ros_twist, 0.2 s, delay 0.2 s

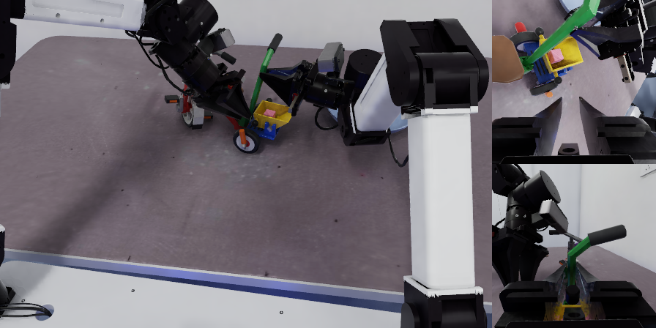R 448 -38 152, 19 98 11, 98 -19 0, 10. L 371 -4 112, 8 -63 -77, -50 -70 52, 24. Camera -250 -122 550, 74 13 -66, 17 -99 -1

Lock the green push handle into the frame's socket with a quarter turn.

right_twist: {linear: {x: -0.003, y: 0.000, z: -0.004}, angular: {x: 0.00, y: 0.00, z: 0.00}}
right_gripper: {position: 0.000}
left_twist: {linear: {x: 0.000, y: 0.000, z: 0.000}, angular: {x: 0.00, y: 0.00, z: 0.00}}
left_gripper: {position: 0.024}
